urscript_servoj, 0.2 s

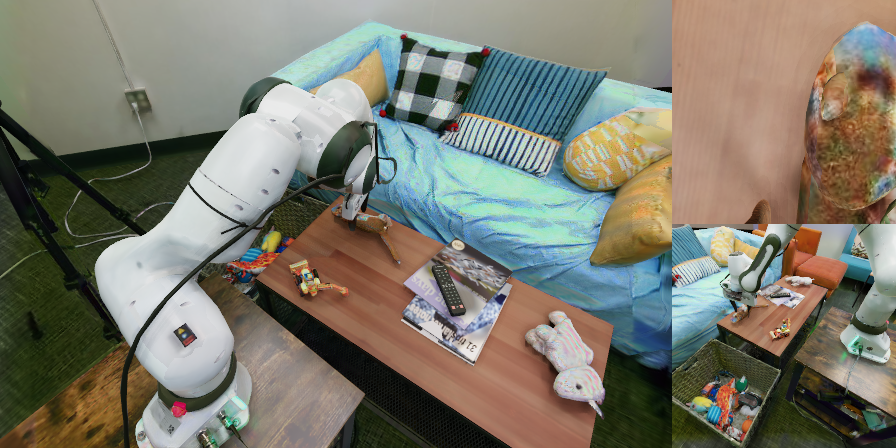R joints -7 50 16 -101 -24 151 -34, 638 106 34, 0 0 -100, 97 24 0, 84. Camera -45 -342 903, 53 42 -74, 62 -78 0
servoj([-0.1152, 0.8737, 0.2871, -1.7547, -0.4243, 2.6343, -0.5870])
rq_move(5)

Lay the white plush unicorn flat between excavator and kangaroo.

servoj([-0.1176, 0.8628, 0.2892, -1.7622, -0.4210, 2.6300, -0.5859])
rq_move(0)
